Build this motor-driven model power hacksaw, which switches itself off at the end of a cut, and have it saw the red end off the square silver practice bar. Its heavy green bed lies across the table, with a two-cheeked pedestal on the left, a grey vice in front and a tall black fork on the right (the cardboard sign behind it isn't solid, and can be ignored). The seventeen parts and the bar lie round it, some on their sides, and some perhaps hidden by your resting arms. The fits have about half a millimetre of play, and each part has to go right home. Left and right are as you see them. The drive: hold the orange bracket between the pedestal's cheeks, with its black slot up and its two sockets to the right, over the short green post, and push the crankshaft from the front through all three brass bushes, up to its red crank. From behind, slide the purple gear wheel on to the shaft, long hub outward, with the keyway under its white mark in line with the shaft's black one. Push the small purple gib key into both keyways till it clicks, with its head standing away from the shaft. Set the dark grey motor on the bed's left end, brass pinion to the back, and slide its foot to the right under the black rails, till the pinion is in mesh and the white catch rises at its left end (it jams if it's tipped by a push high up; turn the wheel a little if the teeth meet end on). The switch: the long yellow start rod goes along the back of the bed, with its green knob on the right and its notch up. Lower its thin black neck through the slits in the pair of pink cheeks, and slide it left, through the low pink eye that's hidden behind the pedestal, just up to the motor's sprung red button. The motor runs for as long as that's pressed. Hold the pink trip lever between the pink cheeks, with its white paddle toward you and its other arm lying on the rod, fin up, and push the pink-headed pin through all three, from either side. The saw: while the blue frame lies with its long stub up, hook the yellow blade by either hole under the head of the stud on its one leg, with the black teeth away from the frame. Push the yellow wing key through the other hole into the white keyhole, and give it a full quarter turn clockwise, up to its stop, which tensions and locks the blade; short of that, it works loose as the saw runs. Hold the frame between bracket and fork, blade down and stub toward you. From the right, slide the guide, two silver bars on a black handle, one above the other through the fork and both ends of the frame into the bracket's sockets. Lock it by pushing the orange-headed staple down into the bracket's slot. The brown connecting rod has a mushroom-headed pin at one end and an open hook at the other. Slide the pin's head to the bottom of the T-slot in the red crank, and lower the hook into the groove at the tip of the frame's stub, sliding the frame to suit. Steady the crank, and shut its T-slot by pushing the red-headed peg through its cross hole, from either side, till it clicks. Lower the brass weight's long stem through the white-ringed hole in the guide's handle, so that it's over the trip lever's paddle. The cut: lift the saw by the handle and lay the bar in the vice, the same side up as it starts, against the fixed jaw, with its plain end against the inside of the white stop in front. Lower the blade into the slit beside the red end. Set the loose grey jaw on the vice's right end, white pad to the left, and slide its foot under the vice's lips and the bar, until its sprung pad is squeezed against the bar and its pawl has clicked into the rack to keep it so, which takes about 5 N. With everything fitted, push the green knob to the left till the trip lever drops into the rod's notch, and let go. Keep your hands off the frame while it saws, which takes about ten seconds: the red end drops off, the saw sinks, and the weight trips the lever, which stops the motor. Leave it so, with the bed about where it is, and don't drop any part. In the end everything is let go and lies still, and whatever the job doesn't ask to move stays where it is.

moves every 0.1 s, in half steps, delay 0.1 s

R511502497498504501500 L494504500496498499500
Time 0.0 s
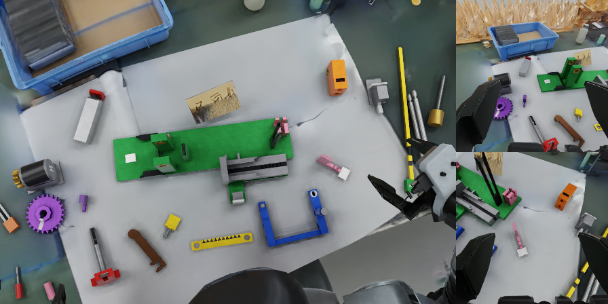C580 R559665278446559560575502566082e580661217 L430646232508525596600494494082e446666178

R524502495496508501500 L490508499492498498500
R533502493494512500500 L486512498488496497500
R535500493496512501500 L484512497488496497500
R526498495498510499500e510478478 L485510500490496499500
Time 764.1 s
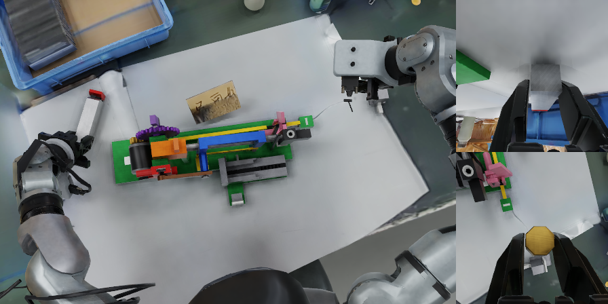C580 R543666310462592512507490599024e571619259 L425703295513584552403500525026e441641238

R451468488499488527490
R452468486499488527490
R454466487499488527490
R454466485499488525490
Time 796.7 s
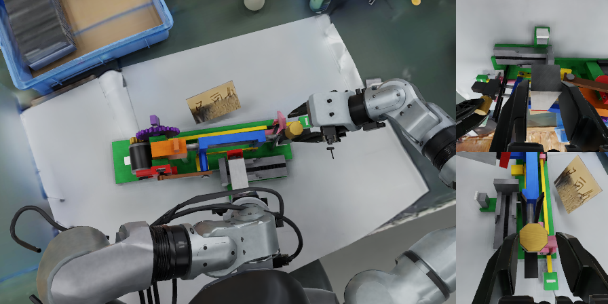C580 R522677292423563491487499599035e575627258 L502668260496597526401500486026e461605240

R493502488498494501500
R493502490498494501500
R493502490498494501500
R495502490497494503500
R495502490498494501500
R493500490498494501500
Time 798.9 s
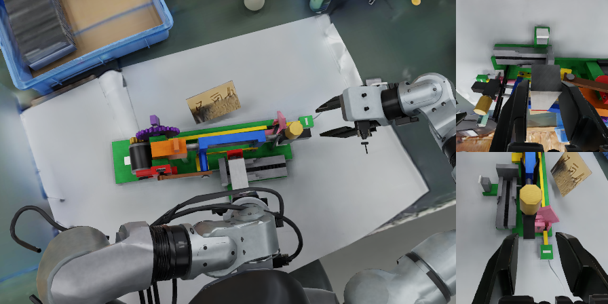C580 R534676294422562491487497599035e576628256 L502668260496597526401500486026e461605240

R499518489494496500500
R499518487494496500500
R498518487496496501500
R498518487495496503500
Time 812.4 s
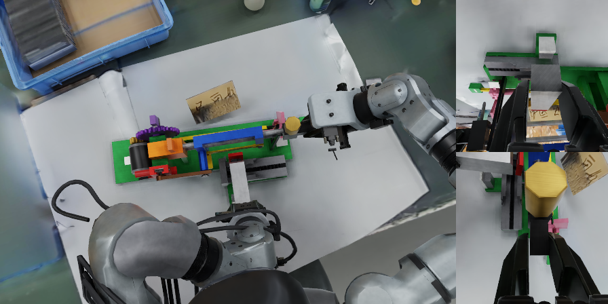C580 R527675291437577490486501599016e575622256 L502684260494591540401500486026e471612247

R497484495500498494490 L496516501506500502490
R497484497500498494490 L498516501
R497486497 L498514499
R499488498499498496490 L498512501504498499490
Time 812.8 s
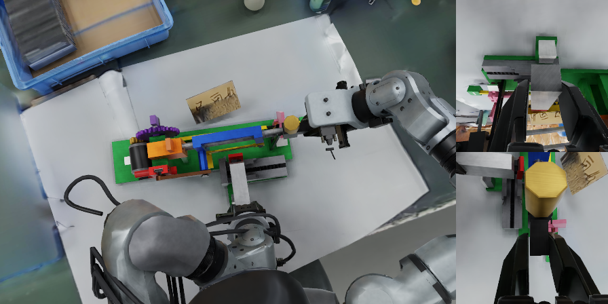C580 R527673291440580491486501599016e575621256 L502686260494590542401499486026e474614248

R497488497 L498512501
R497488497 L496510501
R497488497501496498490 L496508499
R497488497501496496490 L498510499502502501490
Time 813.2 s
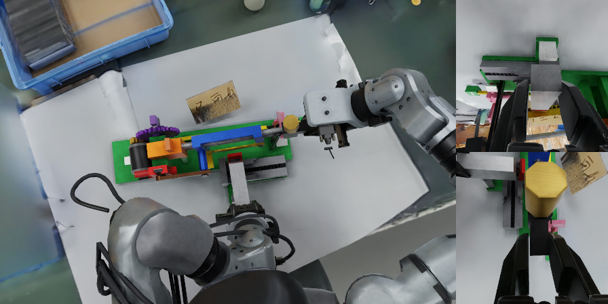C580 R527672291442581491486501599016e575620256 L502688261494590544401500485026e475616249

R497486497 L499512498
R497486497 L496512499504500501490
R497488497501498496490 L496510499
R497486497 L496510499
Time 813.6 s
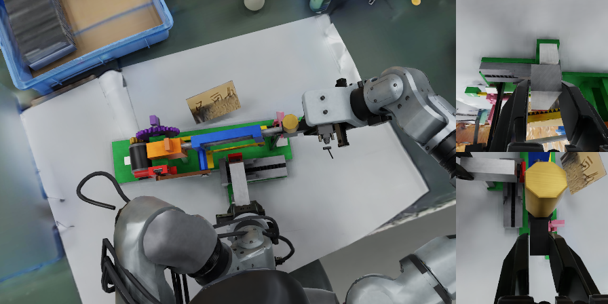C580 R527671291444582491486501599016e575620256 L502690261494589546401500485026e477617249

R497486497 L496510499502502501490
R497488497499498498490 L498512499504502501490
R497488497 L498510499
R497490495 L497508497
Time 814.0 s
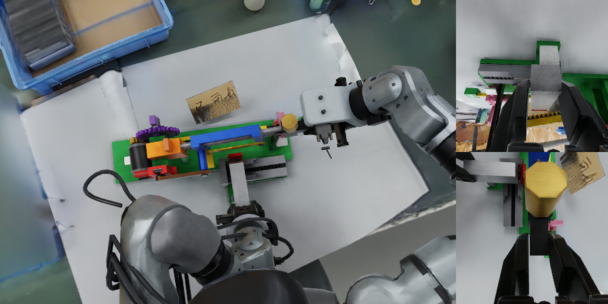C580 R526669291445583491486501599016e575619255 L502691261494588547401501486026e478619250

R497492495 L496504499
R497494495 L497502497
R499494498 L497502497
R499494498 L497502497
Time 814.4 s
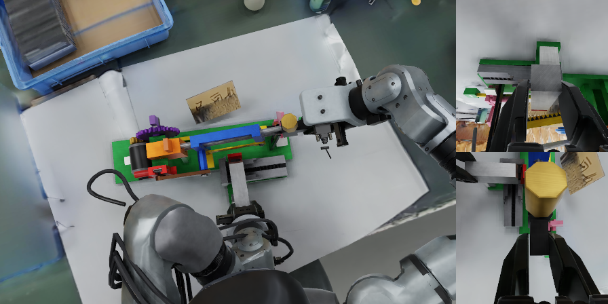C580 R526669291446583491486501599016e575619256 L502691261494588548401501485026e478619250

R499494498 L499502498
R497494495
R497494495 L497502497
R497494495 L497502497
R499494498 L499502498
R499494498
R499494496
R499494496 L497502497
R497494497 L497502497
R497494495 L499502498
R499494496 L498502499
R499496496
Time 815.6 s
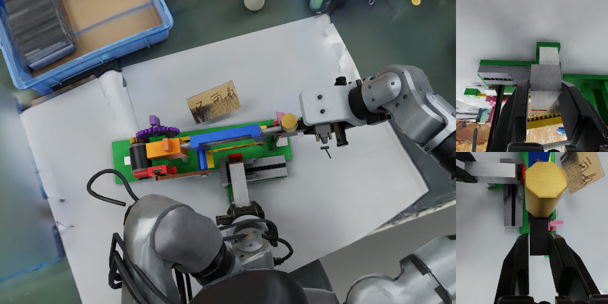C580 R526669291446584491486501599016e575619256 L502691261494588548401501486026e478619250

R499496498 L497502497
R499496498 L497502497
R499496496
R499496496
R499496496
R499496498
R499496496
R499496496
R499496496
R499496498 L501500504
R499496498 L500502508
R499496496 L500502508
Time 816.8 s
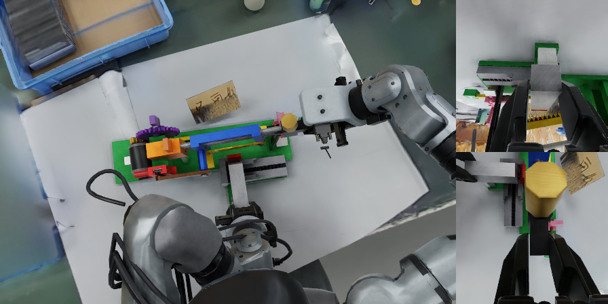C580 R526669291446584491486501599016e575619256 L502692261494588547401500486026e478619250

R499496496 L499502510
R499496496 L499502510502500501490
R499494498 L500500508
R499496498 L500500508
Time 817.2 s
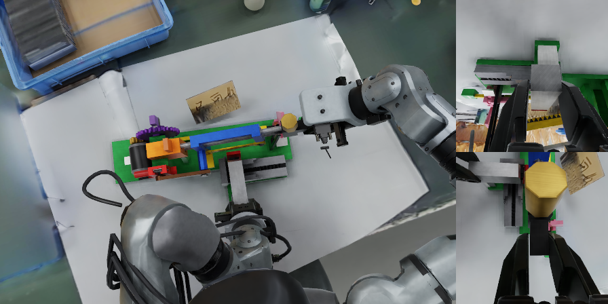C580 R526669291446584491486501599016e575619256 L501692262493588548401500486026e477619250

R499496496 L500500508
R499496496 L499500510502500501490
R499496496 L499500512
R499496498 L499500512
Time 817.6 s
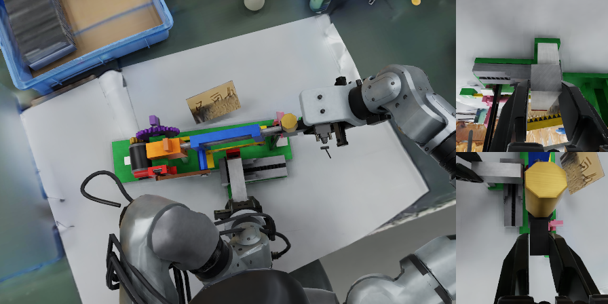C580 R526669291446584491486501599016e575619256 L501692263493587548401500486026e477619250

R499496498 L499500510502502501490
R499496496 L499500510
R499496498 L499500510504500501490
R497496495 L499500512
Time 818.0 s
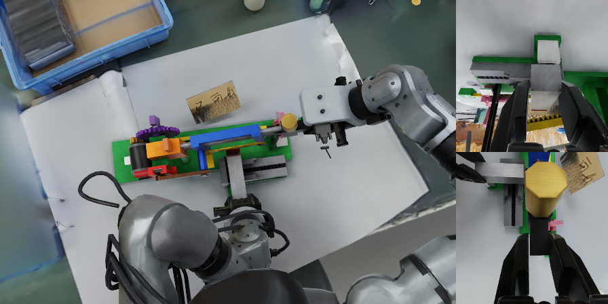C580 R526669291446584491486501599016e575619256 L501693264493587548401500486026e477619250

R499496496 L499500512
R499496496 L499500512
R499494498 L499500510
R499496498 L500502508504500499490
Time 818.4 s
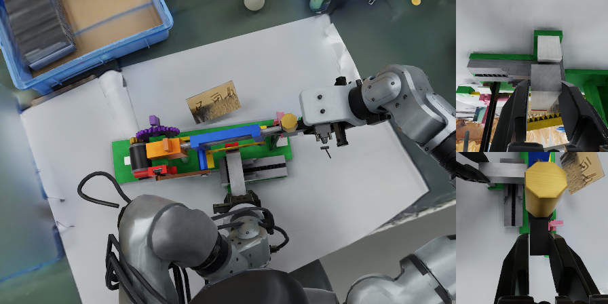C580 R526669291446584491486501599016e575619256 L500693266493587549401500486026e477619250

R499496498 L501504504
R499496496 L499504502
R499496498 L498506501504500501490
R499496496 L498506499
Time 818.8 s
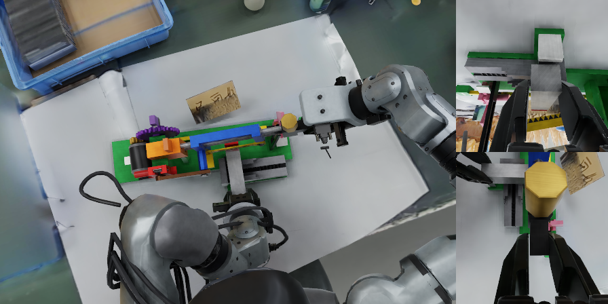C580 R526669291446584491486501599016e575619256 L500693267493586551401500486026e477620250

R499496496 L500506500
R499496496 L498504499
R499496496 L497504497
R499494498 L495504494
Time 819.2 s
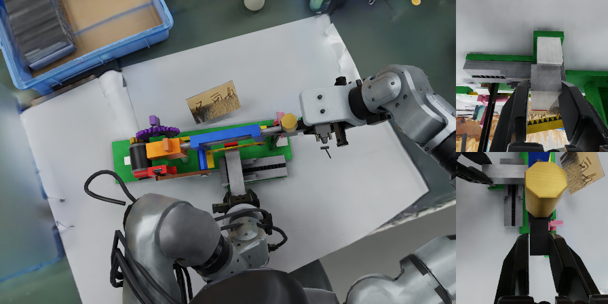C580 R526669291446584491486501599016e575619256 L500694267493585552401501486026e478622251

R499496498 L495504490
R499496496 L495506490
R499496496 L495506490
R499496496 L495506490
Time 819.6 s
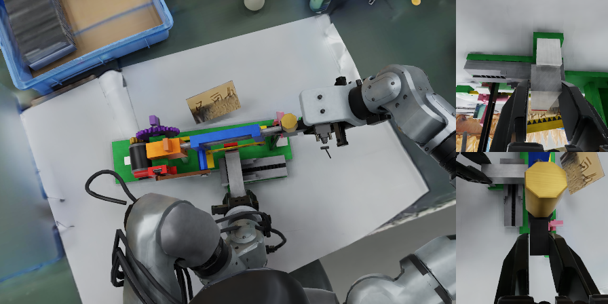C580 R526669291446584491486501599016e575619256 L500694266494584553401502486026e478622251

R499496498 L494506492
R499496498 L496506493
R499496496 L498506493
R499496496 L496506493
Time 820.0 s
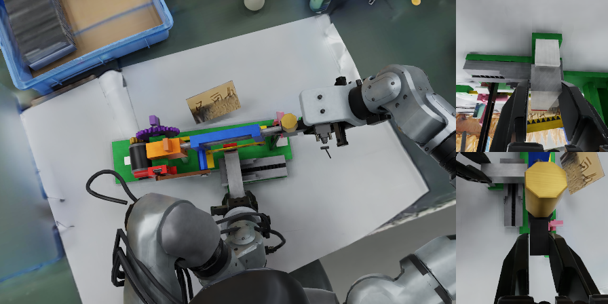C580 R526669291446584491486501599016e575619256 L500695266494584554401502486026e478622251

R499496496 L498506493
R499496498 L498506493
R499496498 L496506493
R499496496 L496506493
R499496496 L498506493
R499496496 L498506493
R499496498 L496506493
R499494498 L496506493
R499494496 L498506493
R499496496 L498506493
R497496497 L498506493
R499496498 L496506493
R499496496 L496506493
R499496496 L498504493
R499496496 L500500500500500500490
R499494498
R499494498
R499496498
R499502496499496502490
R501510496500496506490
R501516496499496510490
R501518496497498510490
R501512496498498508490
R501512496496498507490
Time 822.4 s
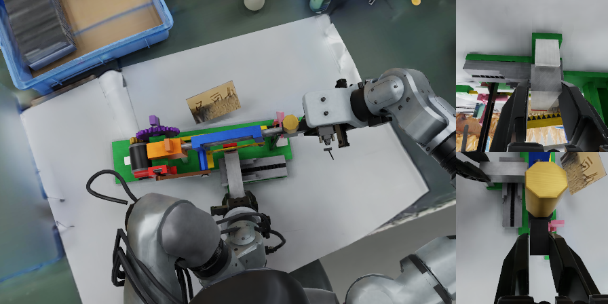C580 R527671291442581491485500599016e575620255 L500695266494584554401502486026e478622251

R501514496496498507490
R501514496497498510490
R499510496498498506490
R499508496498498506490
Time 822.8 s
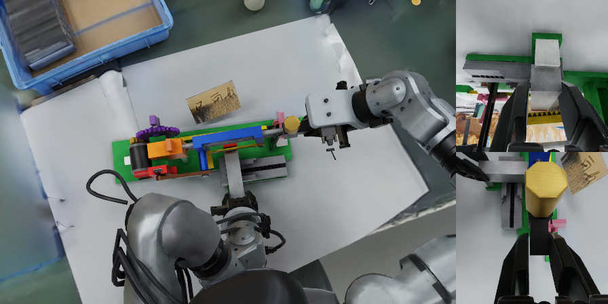C580 R527674291440579491485500599016e575621256 L500695266494584554401502486026e478622251

R499508496496498505490
R499510496496498507490
R499510496496498507490
R499508496498498506490
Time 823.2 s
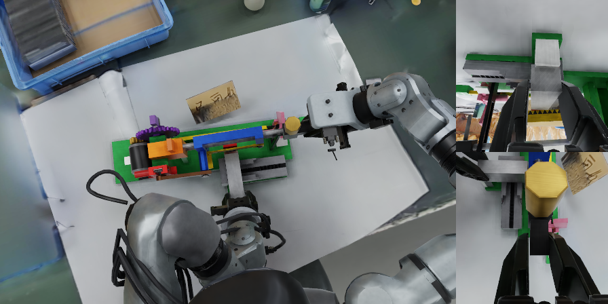C580 R527675291438578490485500599016e575622256 L500695266494584554401502486026e478622251

R499506496
R499506496498498506490
R499508496496498505490
R499510496496498505490
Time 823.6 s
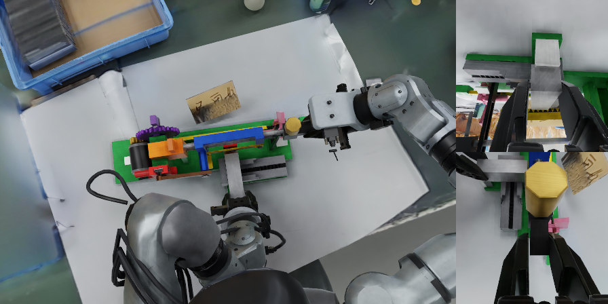C580 R527677291436576490485500599016e576623256 L500695266494584554401502486026e478622251

R499506496
R499506496498498506490
R499508496498498506490
R499508496498498506490
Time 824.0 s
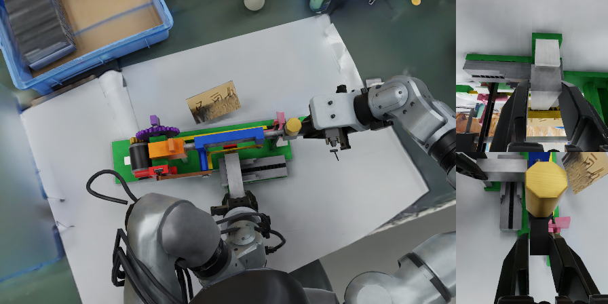C580 R528678291434575490485501599016e575624256 L500695266494584554401502486026e478622251

R499506496
R499506496496498505490
R499504496
R497504495
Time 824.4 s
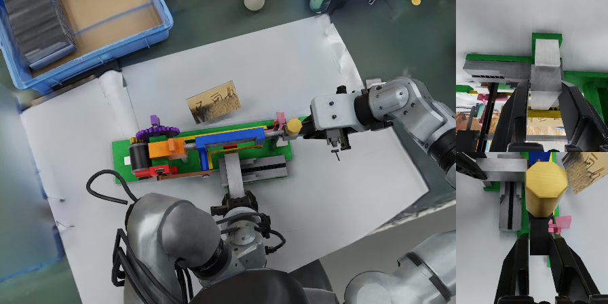C580 R528679291433574489485501599016e575625257 L500695266494584554401502486026e478622251

R497502495
R497502495
R497502495
R497502495
R497502495
R497502495
